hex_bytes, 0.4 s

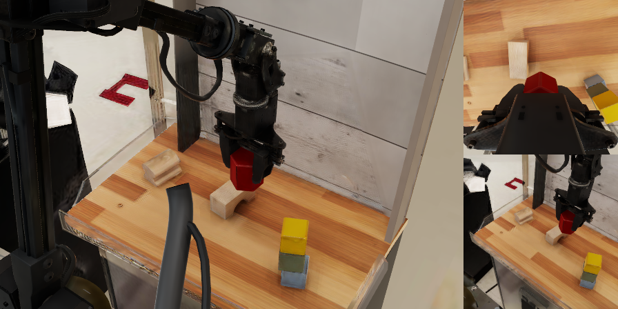R 19 477 541, -1 100 -1, 77 1 -63, 38. Camera 585, 0 65 76, 100 0 0

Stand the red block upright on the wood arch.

8806ED9167F27E274283B
